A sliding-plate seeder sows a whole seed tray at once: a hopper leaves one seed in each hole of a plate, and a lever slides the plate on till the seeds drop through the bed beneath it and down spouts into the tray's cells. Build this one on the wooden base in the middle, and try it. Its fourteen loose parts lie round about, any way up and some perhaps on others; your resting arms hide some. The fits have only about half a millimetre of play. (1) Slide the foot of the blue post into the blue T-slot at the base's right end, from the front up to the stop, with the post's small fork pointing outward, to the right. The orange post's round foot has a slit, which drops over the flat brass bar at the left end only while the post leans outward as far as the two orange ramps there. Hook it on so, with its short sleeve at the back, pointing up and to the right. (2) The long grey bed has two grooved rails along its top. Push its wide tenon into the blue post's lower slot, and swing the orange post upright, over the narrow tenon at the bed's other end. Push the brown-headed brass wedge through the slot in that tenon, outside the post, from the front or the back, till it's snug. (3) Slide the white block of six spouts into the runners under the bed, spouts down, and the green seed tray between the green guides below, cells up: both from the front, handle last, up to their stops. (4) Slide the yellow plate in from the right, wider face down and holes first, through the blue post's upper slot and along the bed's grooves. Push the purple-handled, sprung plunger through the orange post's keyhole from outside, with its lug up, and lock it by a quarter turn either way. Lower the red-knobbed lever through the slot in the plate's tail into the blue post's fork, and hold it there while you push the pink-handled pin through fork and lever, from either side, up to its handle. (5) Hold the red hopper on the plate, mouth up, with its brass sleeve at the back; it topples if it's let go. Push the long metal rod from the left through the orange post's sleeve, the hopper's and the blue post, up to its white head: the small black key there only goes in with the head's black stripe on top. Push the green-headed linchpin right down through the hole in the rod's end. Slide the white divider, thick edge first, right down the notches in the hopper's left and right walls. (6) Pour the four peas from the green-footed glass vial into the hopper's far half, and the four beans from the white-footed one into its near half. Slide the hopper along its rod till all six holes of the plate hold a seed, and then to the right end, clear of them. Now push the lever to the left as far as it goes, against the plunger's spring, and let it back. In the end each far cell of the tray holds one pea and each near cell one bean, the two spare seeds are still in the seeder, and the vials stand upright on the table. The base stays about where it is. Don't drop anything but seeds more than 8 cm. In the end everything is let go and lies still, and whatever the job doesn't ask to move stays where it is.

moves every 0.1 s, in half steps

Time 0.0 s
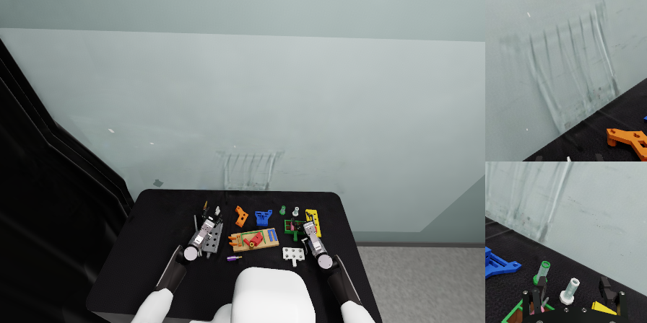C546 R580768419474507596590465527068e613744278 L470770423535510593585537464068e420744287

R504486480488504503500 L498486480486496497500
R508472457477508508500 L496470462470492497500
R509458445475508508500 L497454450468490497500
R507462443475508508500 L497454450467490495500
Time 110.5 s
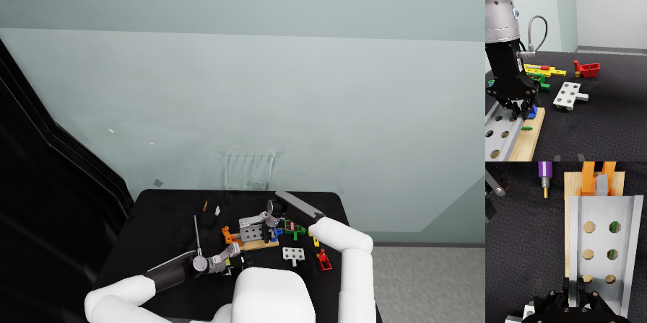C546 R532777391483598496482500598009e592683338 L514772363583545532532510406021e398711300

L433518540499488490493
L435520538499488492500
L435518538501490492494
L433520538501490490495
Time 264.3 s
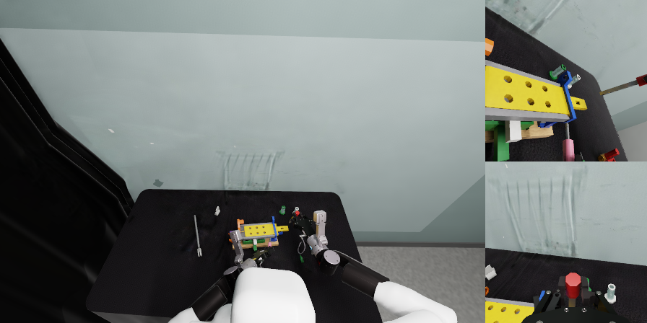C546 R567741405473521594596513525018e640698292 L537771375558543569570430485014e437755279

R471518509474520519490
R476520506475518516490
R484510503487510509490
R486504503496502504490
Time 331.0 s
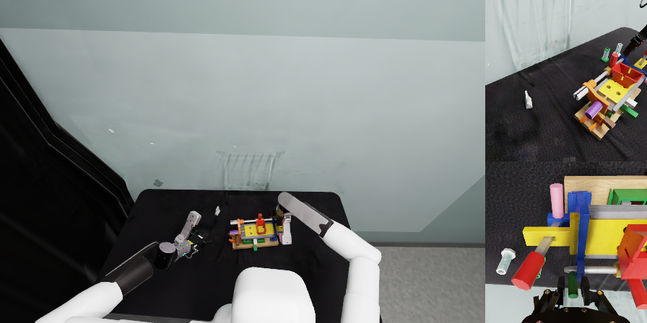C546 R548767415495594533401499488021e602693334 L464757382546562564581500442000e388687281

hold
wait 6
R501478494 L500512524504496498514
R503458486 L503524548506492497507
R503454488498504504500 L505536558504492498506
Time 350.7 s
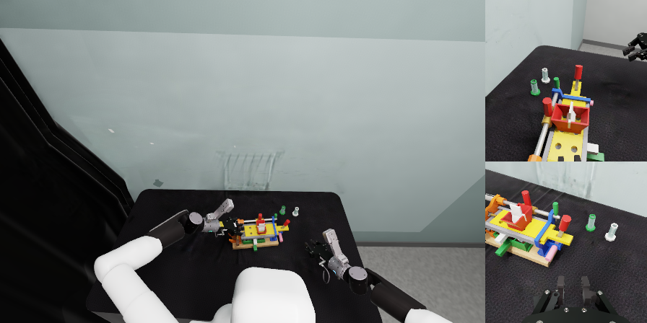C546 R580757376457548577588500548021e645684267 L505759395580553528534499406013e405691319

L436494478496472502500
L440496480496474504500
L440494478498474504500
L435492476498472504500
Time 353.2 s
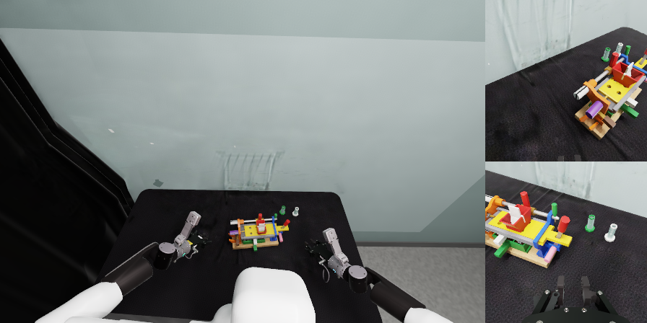C546 R580756379458548577588501548021e645686268 L464757382546562564581500442013e388687280

R486474566504500502505
R483474574506500501505
R483478574506500501500
R485484576
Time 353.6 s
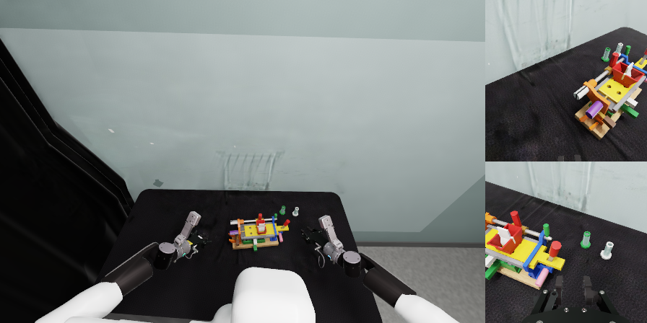C546 R577753392457545578588500548025e644691277 L464757382545562564581500442013e388687280

R485490578504500502500
R483492576506500503500
R483496574506500503506
R485500576504500502506
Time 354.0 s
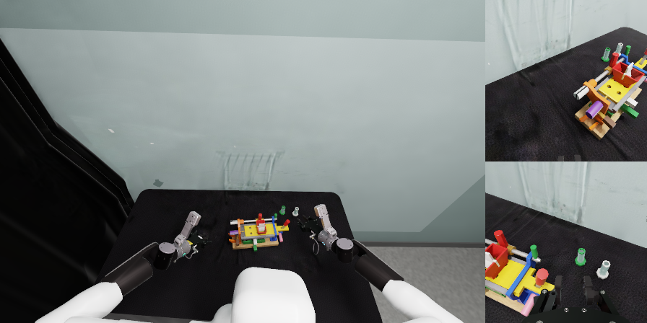C546 R575753407457542580588500547029e641698288 L464757382545562564581500442013e388687280

R485500576504500502505
R484518570
R486536562504500502500e468546547
R487544555504500502500e466548541
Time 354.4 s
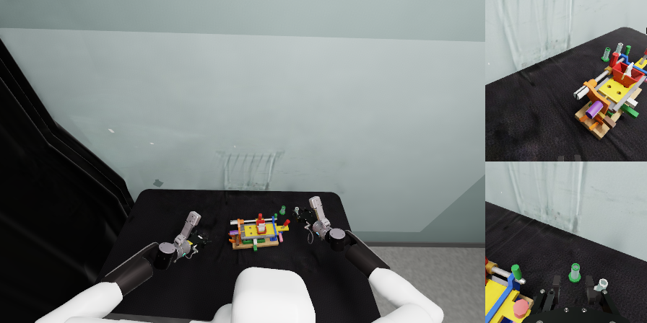C546 R573757420457540581588499548032e635705298 L464757382545562564581500442013e388687280

R490558539502500504500
R493568529
R494576523502500502500
R492576521
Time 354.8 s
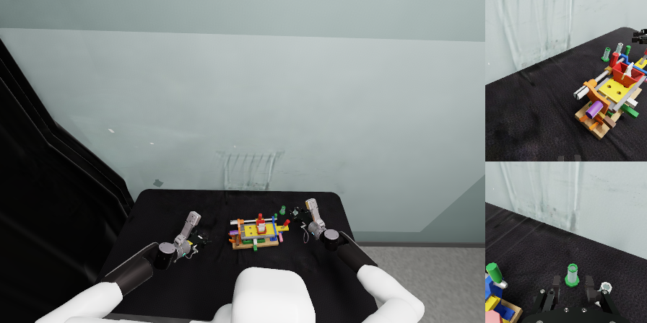C546 R572769426456537582588499548032e629712304 L464757382545562564581500442013e388687280

R492578519502500502500
R494574519
R495548511
R495538509500500500500
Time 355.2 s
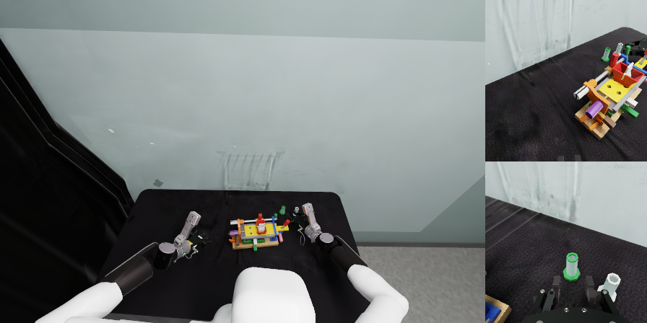C546 R571780430456535582588499547032e622719308 L464757382545562564581500442013e388687280

R493536513
R493544511502500502500
R493534511
R495530507
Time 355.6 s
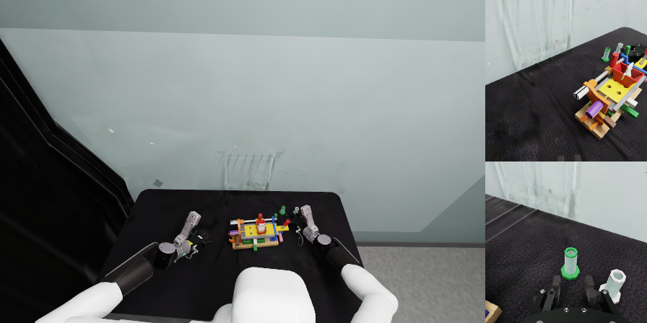C546 R570787432456534583588499547032e617723311 L464757382545562564581500442013e388687280

R494516505
R494512505
R495512507
R493514507
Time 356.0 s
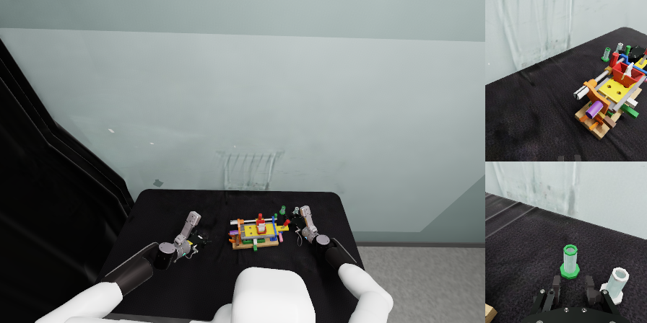C546 R570790433456534583588499547032e614724312 L464757382545562564581500442013e388687280

R493514507
R492514505
R494512505
R494508503
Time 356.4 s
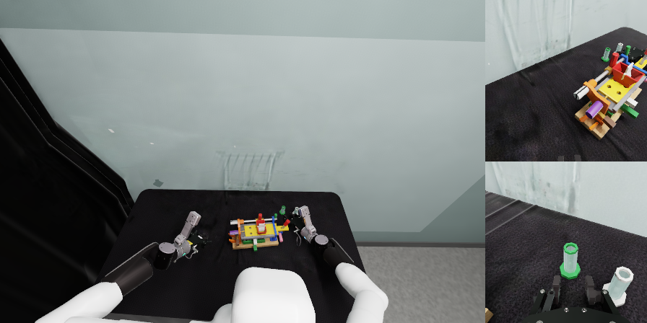C546 R569792434456534583588499547032e612725313 L464757382545562564581500442013e388687280

R496504500
R496502498
R496500498
hold
hold
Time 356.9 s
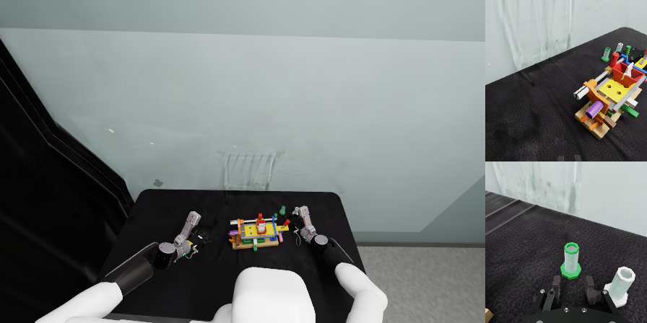C546 R569792434456534583588499547032e611726314 L464757382545562564581500442013e388687280

hold
hold
R491506513
R486510523
R485508528
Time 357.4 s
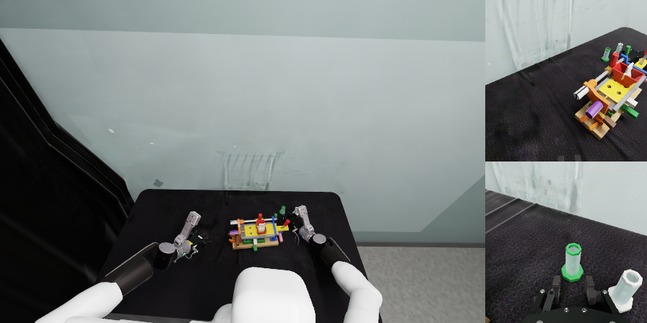C546 R567794436455534583588499548032e607727316 L464757382545562564581500442013e388687280

R488504525
R492502521
R492500519
R494500517
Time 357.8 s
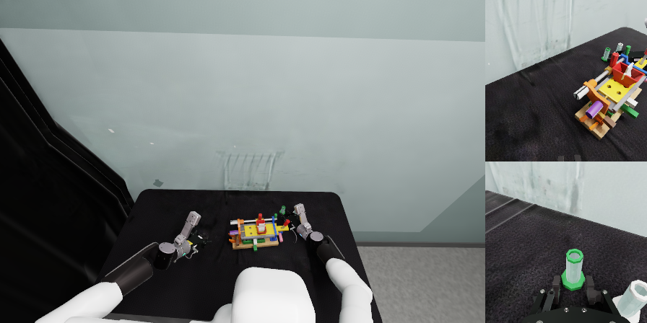C546 R565795440455534583588499548032e601728319 L464757382545562564581500442013e388687280

R497498512
R497498512
R497498514
R495498513
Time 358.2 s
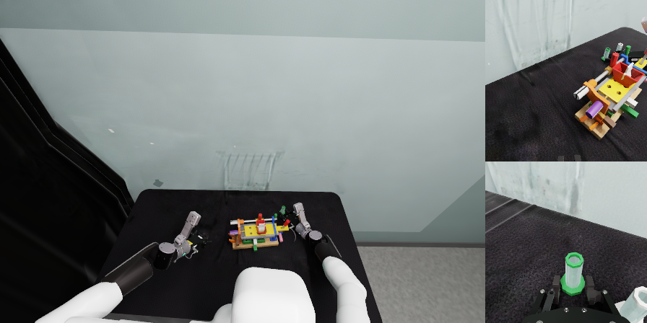C546 R564796442455534583588499548032e597728321 L464757382545562564581500442013e388687280

R497496508500500502469
R500496504500500502469
R500496504500502502472
R500496504500502502472
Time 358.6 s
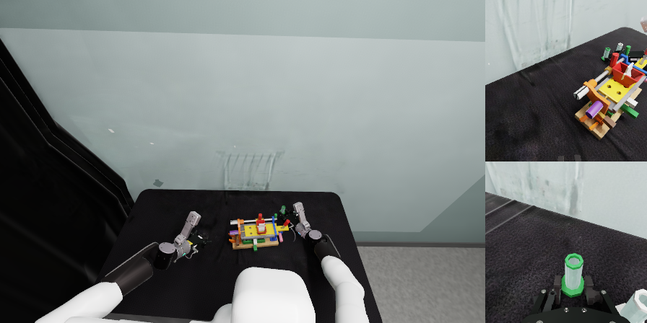C546 R564796442455534583588500547029e596728321 L464757382545562564581500442013e388687280

R500496502500500502472
hold
hold
hold
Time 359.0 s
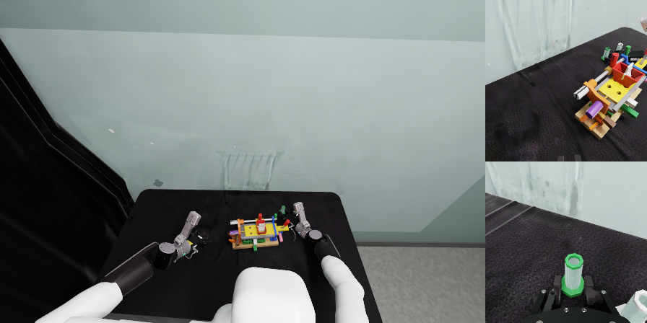C546 R564796442455534583588500548029e596728321 L464757382545562564581500442013e388687280

hold
R500500502502500500514
R500500500500500500506
R498500500500500500505
hold
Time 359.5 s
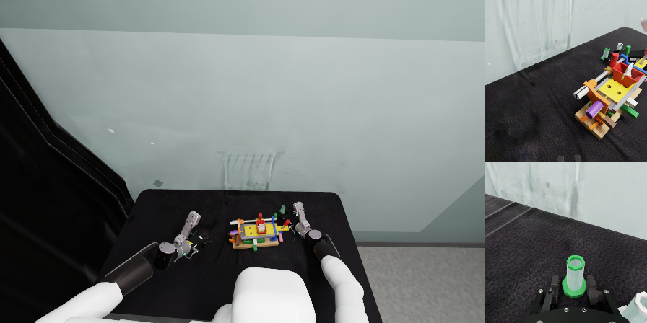C546 R564795443455534583588500548035e596728321 L464757382545562564581500442013e388687280

hold
hold
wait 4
R507496485
R514492475
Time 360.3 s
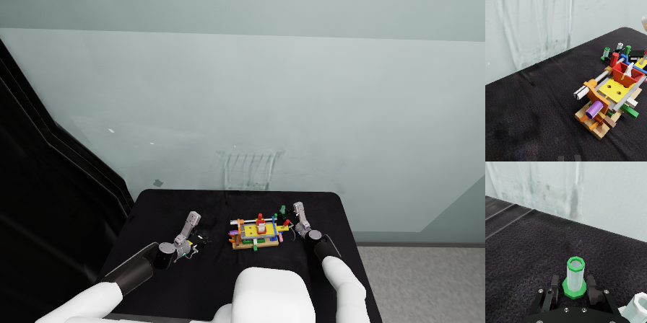C546 R565794441455533583588500547035e598728320 L464757382545562564581500442013e388687280

R516496474
R512498479
R508498481
R510500481
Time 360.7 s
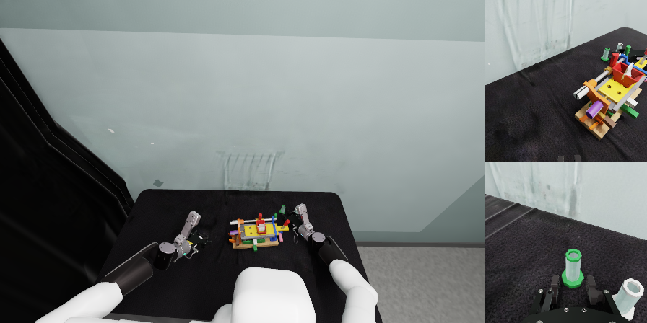C546 R567793438455533583588500547035e606727317 L464757382545562564581500442013e388687280

R508500483
R505502487
R507502487
R507500485
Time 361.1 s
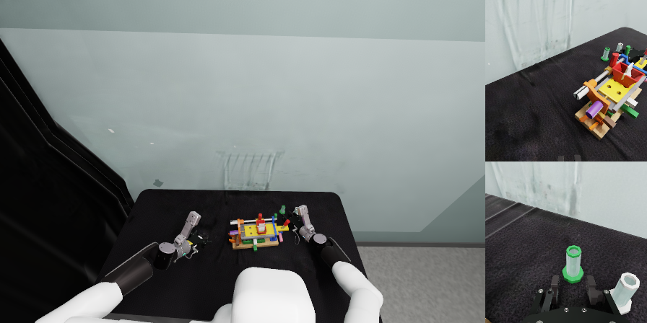C546 R568792436455533583588500548035e609726315 L464757382545562564581500442013e388687280

R509500485
R505502489
R503504494
R502504496
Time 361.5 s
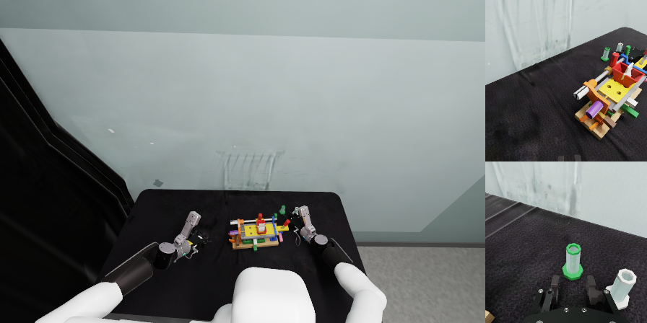C546 R569792434455533583588500548035e611726313 L464757382545562564581500442013e388687280

R502504498
R502504498
R502504498
R502504498
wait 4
R505486491
R508470483
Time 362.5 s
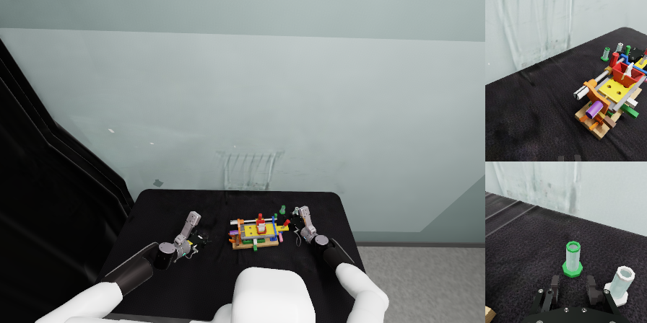C546 R569791433455534583588500547035e613725312 L464757382545562564581500442013e388687280

R514478481502512502500
R516494480504522502500
R495510492502516504500
R483510510500508504500
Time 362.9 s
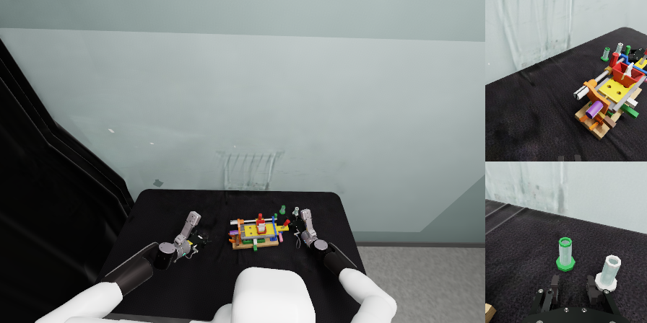C546 R572790431465532588593500537035e617725309 L464757382545562564581500442013e388687280

R480504520502506502500
R484502518
R491498511
R491496511
